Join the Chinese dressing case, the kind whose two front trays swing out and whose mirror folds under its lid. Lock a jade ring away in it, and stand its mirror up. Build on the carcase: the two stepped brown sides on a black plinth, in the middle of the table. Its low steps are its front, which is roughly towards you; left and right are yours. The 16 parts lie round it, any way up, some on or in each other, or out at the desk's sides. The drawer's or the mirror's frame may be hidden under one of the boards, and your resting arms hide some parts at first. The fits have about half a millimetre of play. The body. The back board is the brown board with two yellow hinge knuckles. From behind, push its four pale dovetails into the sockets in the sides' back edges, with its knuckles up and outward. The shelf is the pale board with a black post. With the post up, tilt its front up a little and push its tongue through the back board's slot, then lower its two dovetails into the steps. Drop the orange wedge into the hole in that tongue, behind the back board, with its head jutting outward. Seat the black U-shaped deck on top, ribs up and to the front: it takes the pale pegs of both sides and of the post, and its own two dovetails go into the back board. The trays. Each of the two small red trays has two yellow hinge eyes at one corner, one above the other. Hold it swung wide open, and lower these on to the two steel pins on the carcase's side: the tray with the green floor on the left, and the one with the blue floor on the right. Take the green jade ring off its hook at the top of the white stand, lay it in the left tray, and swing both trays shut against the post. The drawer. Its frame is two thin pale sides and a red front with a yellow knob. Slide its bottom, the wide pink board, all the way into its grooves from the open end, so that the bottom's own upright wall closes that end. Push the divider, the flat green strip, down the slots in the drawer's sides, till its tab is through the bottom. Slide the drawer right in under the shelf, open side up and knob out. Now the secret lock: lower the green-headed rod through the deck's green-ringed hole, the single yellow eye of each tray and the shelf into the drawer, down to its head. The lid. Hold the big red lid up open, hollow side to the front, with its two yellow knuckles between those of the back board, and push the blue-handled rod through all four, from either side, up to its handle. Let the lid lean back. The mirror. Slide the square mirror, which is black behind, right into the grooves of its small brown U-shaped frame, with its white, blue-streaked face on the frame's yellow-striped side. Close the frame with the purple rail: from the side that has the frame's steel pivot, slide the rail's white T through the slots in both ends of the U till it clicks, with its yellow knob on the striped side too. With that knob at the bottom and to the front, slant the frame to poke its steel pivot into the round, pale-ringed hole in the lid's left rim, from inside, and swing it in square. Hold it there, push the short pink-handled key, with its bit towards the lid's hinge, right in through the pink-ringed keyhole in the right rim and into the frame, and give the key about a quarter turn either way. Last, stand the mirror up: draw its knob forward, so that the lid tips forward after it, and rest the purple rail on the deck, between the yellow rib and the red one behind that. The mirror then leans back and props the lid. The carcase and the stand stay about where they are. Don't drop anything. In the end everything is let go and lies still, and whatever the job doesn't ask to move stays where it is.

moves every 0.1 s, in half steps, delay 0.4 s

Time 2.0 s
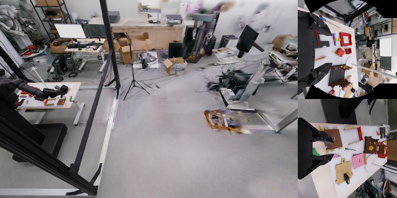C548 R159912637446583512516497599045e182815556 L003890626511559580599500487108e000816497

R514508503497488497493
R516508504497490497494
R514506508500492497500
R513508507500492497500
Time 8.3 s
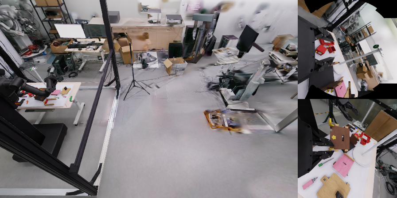C548 R110890652434575503563553557018e167830576 L035876642495527596591541493069e000836517

R449484528486526506490 L551470528523508520490
R456484524486522506490 L541476521518506513493
R452480526486524506490e479502530 L538478521517504511489
R452484526487522507490 L540476523518504516491
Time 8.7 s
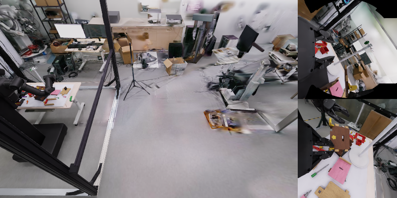C548 R100888655432573507568559544018e160834581 L042871646496512599585552497058e000841523

R455492520489518506490 L540474523518506513493
R472490511494510506490 L523484514510504507500e496512535
R477490511496510504490e517488503 L518486513509502506490e496510533
R480492514494512503490e528482503 L521484513511502508491
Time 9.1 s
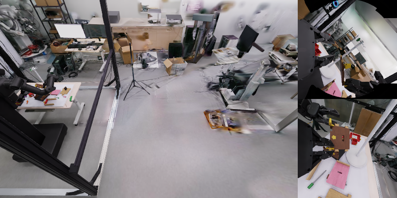C548 R091886659432572511572564526018e158834586 L051867650499498600579561501046e000845530

R483502503492506500490 L521486513510502507493
R483498503496506501490 L518488510507502504500
R484496507497506503490 L514488508507502504500
R483496503497506503490e520486503 L513490507506502506500e496506527
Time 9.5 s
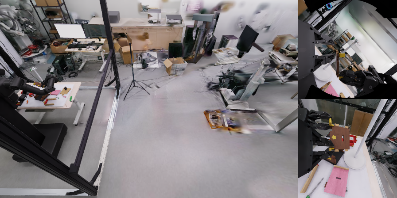C548 R085884662430570513572568516018e155835587 L056864653502490599575566505036e000847537

R484496504496506501490e524482504 L511490508506502506500e494506528
R490498501496504499490 L513488510507502504500
R489498503 L510492507506500503500
R493498504 L507494504
